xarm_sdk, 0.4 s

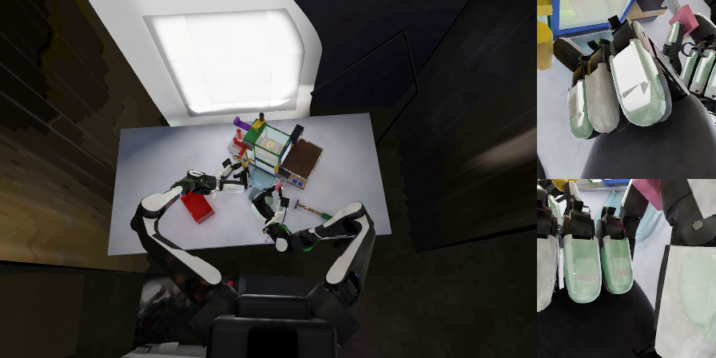R 378 -24 95, 75 -53 -40, -44 -85 29, 13, tips 45 97 72, 49 58 75, 24 79 11, 36 79 -5, 51 78 -21. L 481 124 79, 82 -31 -49, -47 -85 -25, 17, tips 21 -97 66, 22 -51 69, 16 -78 7, 32 -76 -5, 50 -74 -17. Camera 6 18 1191, 35 0 -94, 1 -100 1
right.set_servo_cartesian([378.4, -24.1, 94.7, 144.5, -60.3, 4.3])
right.set_gripper_position(117)
right.move_thumb(45.2, 97.0, 71.5)
right.move_index(48.8, 57.9, 75.1)
right.move_middle(24.3, 79.0, 10.8)
right.move_ring(36.1, 79.0, -5.5)
right.move_little(50.8, 77.7, -20.7)
left.set_servo_cartesian([481.4, 124.5, 78.6, -152.6, -56.8, -52.3])
left.set_gripper_position(152)
left.move_thumb(20.9, -97.0, 66.3)
left.move_index(21.8, -51.3, 69.1)
left.move_middle(15.9, -77.5, 7.0)
left.move_ring(32.4, -76.5, -5.2)
left.move_little(49.6, -74.3, -17.3)

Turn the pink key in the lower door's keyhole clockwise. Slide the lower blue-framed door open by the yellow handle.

right.set_gripper_position(0)
right.move_thumb(45.2, 97.1, 71.5)
right.move_index(48.8, 57.8, 75.2)
left.set_servo_cartesian([490.5, 141.8, 78.6, -152.3, -56.8, -52.5])
left.set_gripper_position(0)
left.move_index(21.8, -51.4, 69.1)
left.move_little(49.6, -74.3, -17.4)
